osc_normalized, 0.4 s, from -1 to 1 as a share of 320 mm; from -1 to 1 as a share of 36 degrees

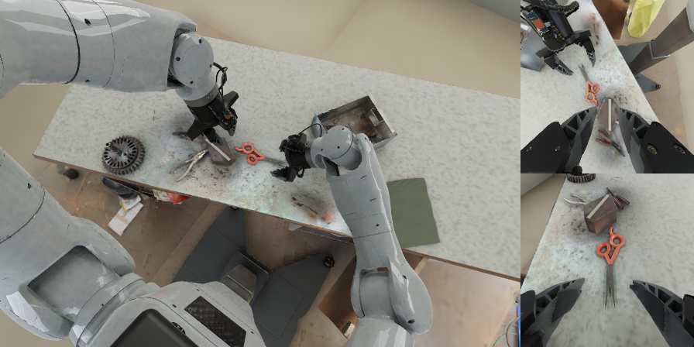R 422 116 35, -17 58 -80, 96 28 0, 79. L 346 243 186, -3 -24 -97, -99 13 0, 29. Camera 181 9 757, 23 17 -96, 58 -82 -1

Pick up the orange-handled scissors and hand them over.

[0.009, -0.012, -0.008, -0.035, -0.014, 0.006, -1.00, 0.000, 0.000, 0.000, 0.000, 0.000, 0.000, 0.25]
